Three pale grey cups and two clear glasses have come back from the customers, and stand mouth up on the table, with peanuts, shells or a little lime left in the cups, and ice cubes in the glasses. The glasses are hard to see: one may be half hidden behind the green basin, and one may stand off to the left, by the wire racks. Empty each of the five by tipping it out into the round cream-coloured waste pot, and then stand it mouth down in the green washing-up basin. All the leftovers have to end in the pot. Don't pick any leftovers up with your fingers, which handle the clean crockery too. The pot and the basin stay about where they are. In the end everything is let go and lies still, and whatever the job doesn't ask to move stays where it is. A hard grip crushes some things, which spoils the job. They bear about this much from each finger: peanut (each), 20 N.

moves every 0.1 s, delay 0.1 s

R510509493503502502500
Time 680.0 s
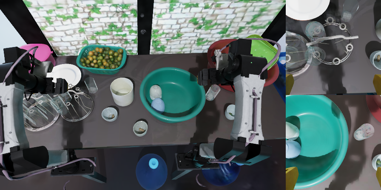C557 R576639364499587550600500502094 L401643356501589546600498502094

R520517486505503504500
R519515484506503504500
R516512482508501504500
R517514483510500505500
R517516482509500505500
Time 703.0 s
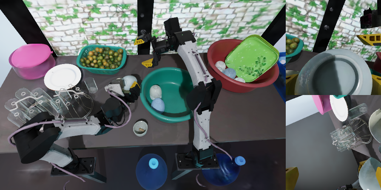C557 R495633401409540508535586463094 L482655375525497597591465475077

R513507515510510492500 L545487493502515504490
R513508516509510491500 L545485495502515502490
R514506518510511491500 L548486497501515504490
R515504520513512491500 L556486497501517505490
R513505516510510492500 L545485495502515502490
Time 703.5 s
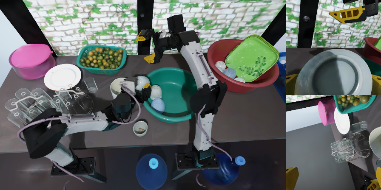C557 R498630405412542522537589474094 L498655375540504591589475462077

R514504515510510492500 L545485496502515502490
R513505517511511492500 L548487497501516504490
R514504518513512491500 L556487499501518505490
R513506515509510492500 L544487495502515502490
R512506514509510492500 L545486495502515502490
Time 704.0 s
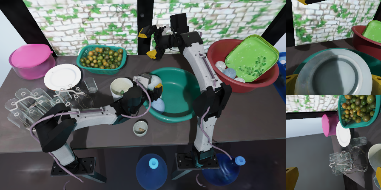C557 R500626408417542536539591485094 L513656377553511584584483449077

R511506515511510492500 L549488496501516504490
R512505516512512491500 L556488498501518505490
R511507514509510492500 L544487495502515502490
R509509511505508493500 L544488494502515502490
R506512509502506495500 L548489496502516503490
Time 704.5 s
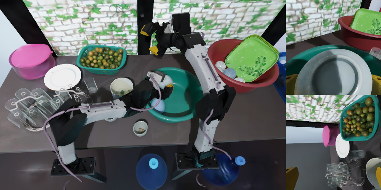C557 R503623411422539548542590495094 L527658379564519575577490437077

R505514508500505495500 L555490497502518504490
R504513507500504496500 L543490494502514502490
R504512506500504496500 L543492493502515502490
R503511505500503497500 L546493494502516503490
R502506503500502498500 L553494495502518504490
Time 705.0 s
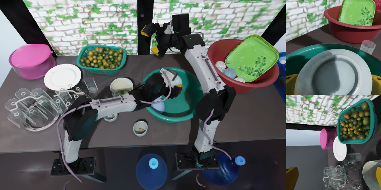C557 R505625412425541551545589494094 L541660382572527564568496426077

R501502501 L553501493501520506490
L552504491501521506490
L545500490502520504490
L538501488502519504490
L531501488501518504490
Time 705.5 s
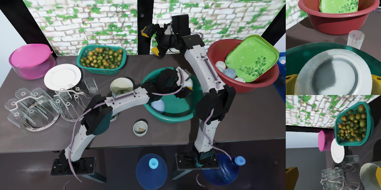C557 R505626413426542552546588493094 L557668383578539548552501414077

L527500489501516503490
L522497490501513501490
L515497490501510500490
L510496490500507499490
L508496491500505499490
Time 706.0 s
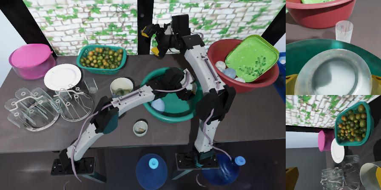C557 R505626413426542552546588493094 L563673380580548535539504408077

L508497492499504499490
L507498493499503499490
L507499493499503499490
L507499494
L507498494499502498490
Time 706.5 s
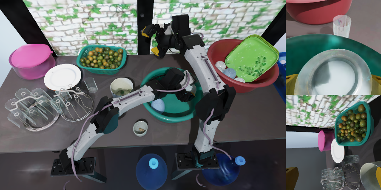C557 R505626413426542552546588493094 L563675379579551533537503407077

L508497494499502498490
L508497494499502498490
L508496494499502498490
L508494495500502497490
L509491495501502496490
L507491496500502496490
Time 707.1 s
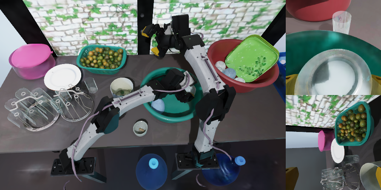C557 R505626413426542552546588493094 L563677379579552533537503407077

L505493497500501497490
L504496497
L502499498
L502500498
L502500498
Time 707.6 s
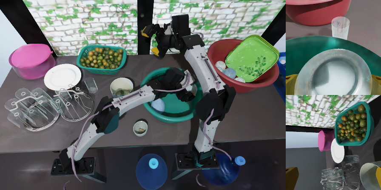C557 R505626413426542552546588493094 L564675379581550532536502407077

L501500498
L501500498
L501500498
hold
hold
hold
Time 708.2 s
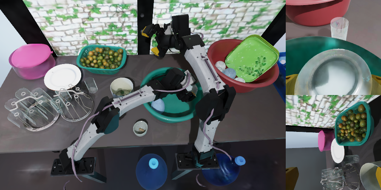C557 R505626413426542552546588493094 L564675379581550532536502407077

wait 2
L500513501498499503490
L500525502497499506490
L500538502495498508490
L501545503495497508490
L500546503496497508490
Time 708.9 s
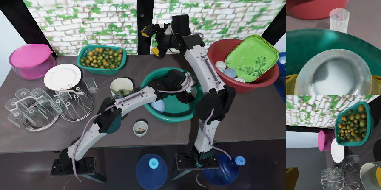C557 R505626413426542552546588493094 L565682379578555530536500407077

L500544503497497507490
L499527503498497504490
L499523503500498502490
L499521503
L497527502
